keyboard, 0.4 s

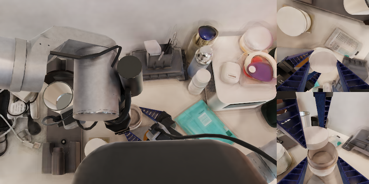R -18 690 122, -75 26 61, 63 0 77, 65. L -51 643 129, 0 100 -1, -33 1 94, 62. Camera 741, 0 96 27, 100 0 0

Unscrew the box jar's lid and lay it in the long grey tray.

R> d20 r4 s11 i1 e2 j1 x15 L> a22 f3 s8 q8 x14
